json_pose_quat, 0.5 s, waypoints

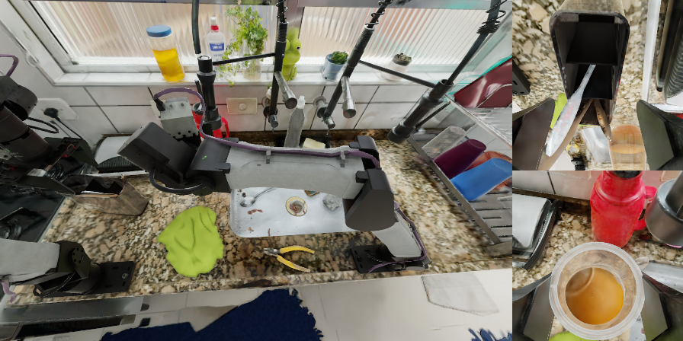R 265 138 213, 94 18 -28, 19 -98 2, 77. L 219 432 163, 0 3 -100, 99 -14 -1, 87. Camera -83 0 561, 60 -7 -79, -7 -100 3
{"right": {"position": [0.265, 0.138, 0.213], "rotation": [0.051, -0.795, -0.081, -0.599], "gripper": 0.077}, "left": {"position": [0.219, 0.432, 0.163], "rotation": [0.012, -0.756, -0.655, -0.009], "gripper": 0.087}}

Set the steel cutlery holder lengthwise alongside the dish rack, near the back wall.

{"right": {"position": [0.247, 0.086, 0.195], "rotation": [0.017, -0.778, -0.072, -0.624], "gripper": 0.035}, "left": {"position": [0.213, 0.435, 0.118], "rotation": [0.011, -0.759, -0.650, -0.006]}}
